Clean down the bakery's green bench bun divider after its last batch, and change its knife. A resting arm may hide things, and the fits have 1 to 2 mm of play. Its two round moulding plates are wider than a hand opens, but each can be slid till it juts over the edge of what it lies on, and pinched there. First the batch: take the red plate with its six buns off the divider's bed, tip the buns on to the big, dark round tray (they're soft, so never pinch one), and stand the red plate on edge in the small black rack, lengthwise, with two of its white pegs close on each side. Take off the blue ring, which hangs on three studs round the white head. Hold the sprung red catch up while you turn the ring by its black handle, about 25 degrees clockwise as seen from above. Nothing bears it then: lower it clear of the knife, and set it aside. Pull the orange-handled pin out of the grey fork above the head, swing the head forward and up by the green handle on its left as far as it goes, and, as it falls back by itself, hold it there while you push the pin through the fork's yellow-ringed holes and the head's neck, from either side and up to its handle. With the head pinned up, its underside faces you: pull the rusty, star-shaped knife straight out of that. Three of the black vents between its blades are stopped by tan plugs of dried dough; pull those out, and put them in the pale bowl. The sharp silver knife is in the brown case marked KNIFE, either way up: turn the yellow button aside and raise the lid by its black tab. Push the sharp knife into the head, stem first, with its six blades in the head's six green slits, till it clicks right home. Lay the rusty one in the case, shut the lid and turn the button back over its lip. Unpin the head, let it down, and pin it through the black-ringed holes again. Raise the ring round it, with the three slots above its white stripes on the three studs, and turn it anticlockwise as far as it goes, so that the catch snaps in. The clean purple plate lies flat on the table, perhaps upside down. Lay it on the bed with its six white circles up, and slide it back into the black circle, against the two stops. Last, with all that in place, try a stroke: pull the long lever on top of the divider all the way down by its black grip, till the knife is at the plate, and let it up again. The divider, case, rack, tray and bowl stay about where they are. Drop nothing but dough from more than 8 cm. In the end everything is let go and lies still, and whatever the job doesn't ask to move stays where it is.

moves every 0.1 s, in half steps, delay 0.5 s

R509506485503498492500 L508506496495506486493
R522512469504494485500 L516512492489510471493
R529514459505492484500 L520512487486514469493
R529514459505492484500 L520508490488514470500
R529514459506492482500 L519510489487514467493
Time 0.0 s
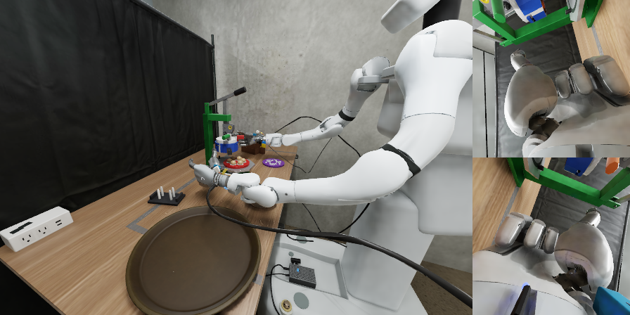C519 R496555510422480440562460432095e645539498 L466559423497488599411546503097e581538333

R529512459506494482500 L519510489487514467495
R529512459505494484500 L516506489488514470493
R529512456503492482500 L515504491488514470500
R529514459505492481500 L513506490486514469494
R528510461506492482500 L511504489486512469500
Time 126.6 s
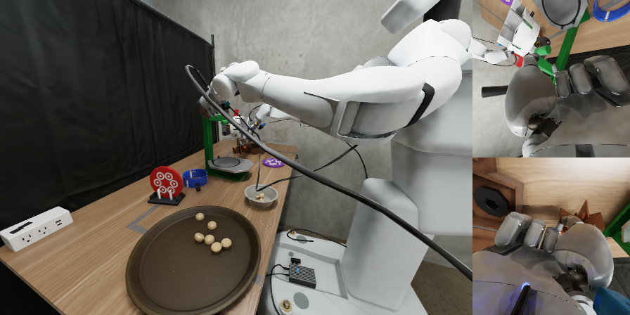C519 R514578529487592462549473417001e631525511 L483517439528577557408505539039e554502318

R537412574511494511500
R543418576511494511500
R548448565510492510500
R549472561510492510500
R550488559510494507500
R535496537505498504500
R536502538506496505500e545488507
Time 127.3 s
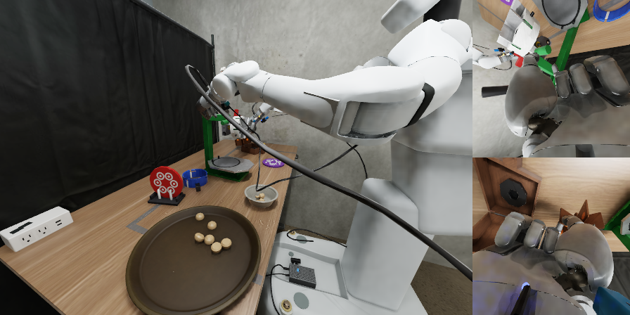C519 R519565539483593467553480418001e638522516 L483517439528577557408505539039e554502318

R544508544508492509500e559486505
R556510561510494507500
R541512542505498504500
R539512541506498505500
R545510547508494509500
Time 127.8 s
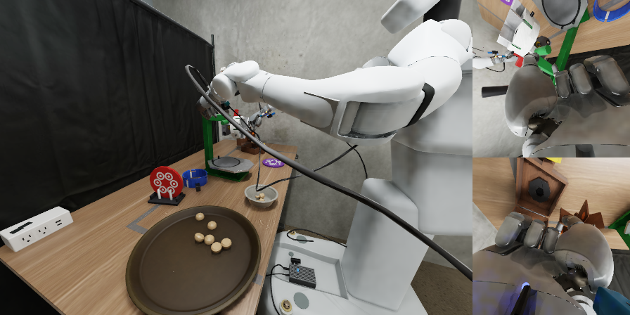C519 R529558552478594472559490420001e651518520 L483517439528577557408505539039e554502318

R556514561510496507500
R538512542
R519530537503498502500
R505548542502496504500
R506542532
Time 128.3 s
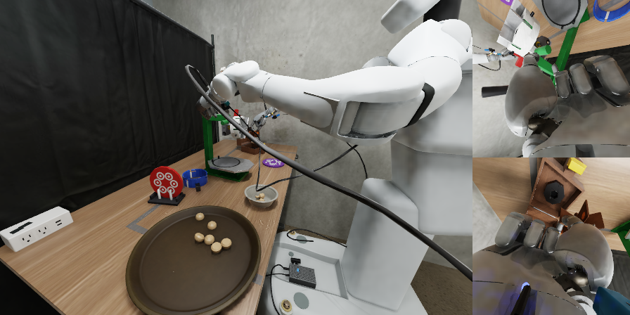C519 R538559562473594478565501424001e662516520 L483517439528577557408505539039e554502318

R494542521
R478548516
R484540511
R493536502
R493534502
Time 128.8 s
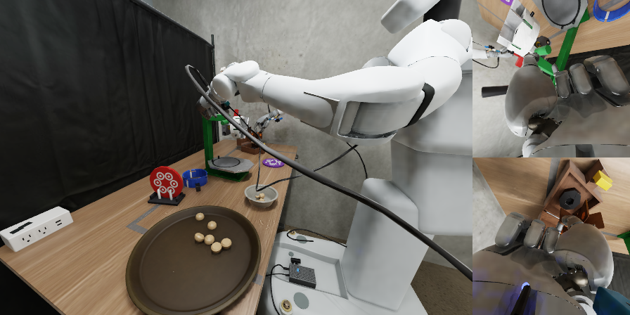C519 R545566574470594481566506425001e665516520 L483517439528577557408505539039e554502318

R497542500
R500540497
R500526497
R500522497
R500520497
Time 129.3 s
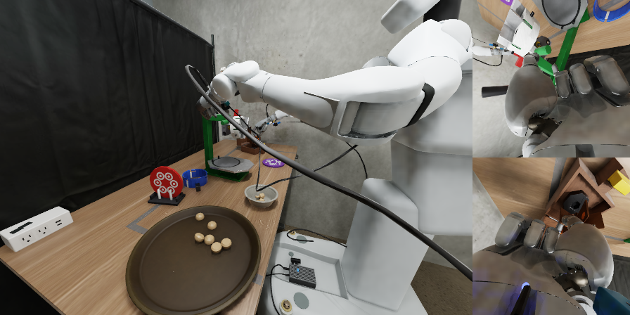C519 R542573577470593482566507426001e661517520 L483517439528577557408505539039e554502318

R500522497
R500520497
R500518497
R500518497
R500520497
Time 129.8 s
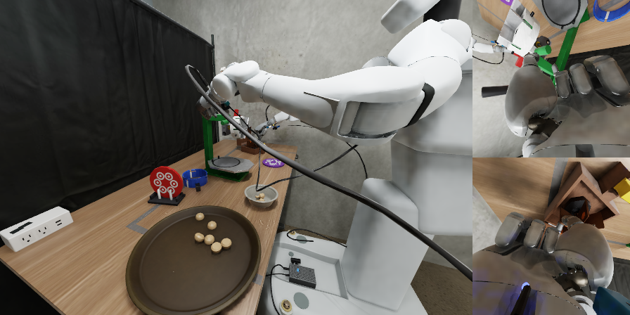C519 R542580577470594482566507426001e659519519 L483517439528577557408505539039e554502318

R500514497
R500508497
R498504499
R500504497
hold
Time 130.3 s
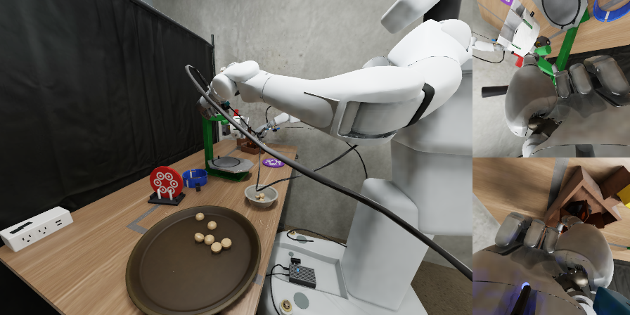C519 R542584577470594481566507426001e658520518 L483517439528577557408505539039e554502318

hold
hold
hold
hold
hold
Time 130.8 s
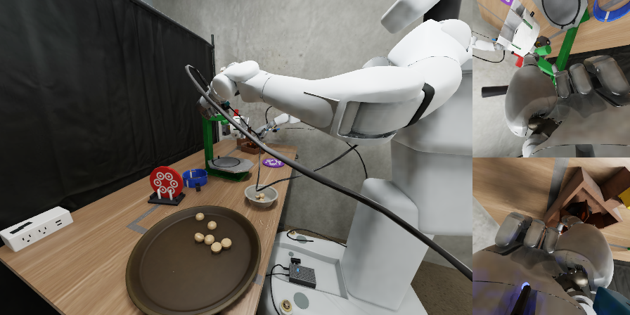C519 R542585577470593481566507426001e657520518 L483517439528577557408505539039e554502318

R500502497500500500525
R500502497500500500525
R500502500500500500516
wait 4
R500472503
R499444502
R497414508
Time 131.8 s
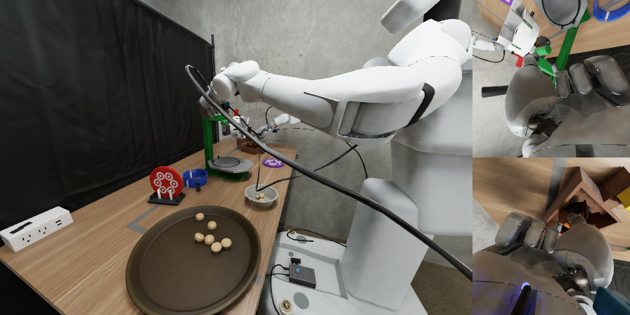C519 R542585576469593481566507426022e658520518 L483517439528577557408505539039e554502318

R497402510503500500500
R495390516504498498500
R491382518507498498500
R487374523507498498500
R486372522
R475390536506498499500
R462406546507498498500
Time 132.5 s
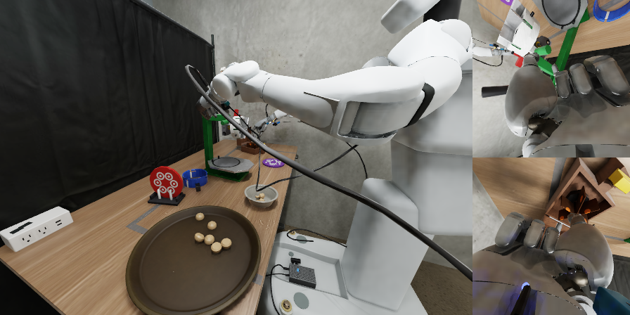C519 R542570577471594481567506426022e659516521 L483517439528577557408505539039e554502318

R455450551504500498506
R454480550503500500506
R459500539
R474500520
R480496520501500498514
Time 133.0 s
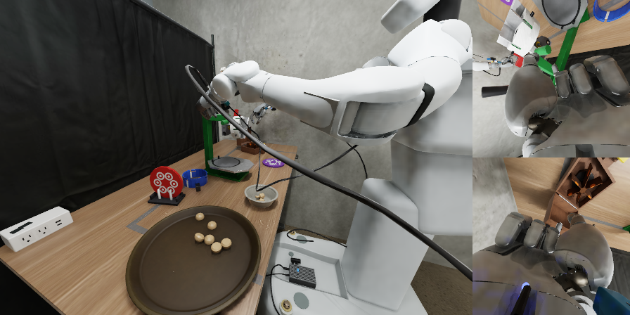C519 R538543583474595484568507427023e655506526 L483517439528577557408505539039e554502318

R481500521501500498514
R479500517500500500508
R483500515
R486500515
R487500513
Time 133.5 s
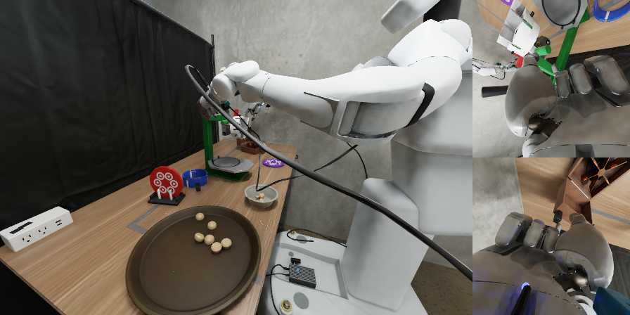C519 R529540592475596486569507428031e640500529 L483517439528577557408505539039e554502318

R489500511
R489500511
R490500510
R494500505
hold
